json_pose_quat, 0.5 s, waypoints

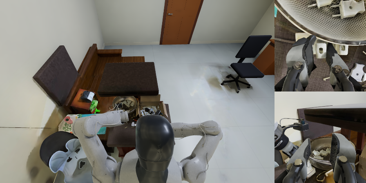R 436 0 225, 59 73 35, 79 -60 -6, 31. L 472 210 71, 53 12 -84, 21 -98 0, 15. Camera -107 54 1078, 66 1 -75, -1 -100 -2
{"right": {"position": [0.436, 0.000, 0.225], "rotation": [0.381, -0.522, -0.230, -0.728], "gripper": 0.031}, "left": {"position": [0.472, 0.210, 0.071], "rotation": [0.030, -0.954, -0.103, -0.279], "gripper": 0.015}}

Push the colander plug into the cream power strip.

{"right": {"position": [0.437, 0.001, 0.225]}, "left": {"position": [0.472, 0.209, 0.059], "rotation": [0.030, -0.954, -0.102, -0.281], "gripper": 0.000}}
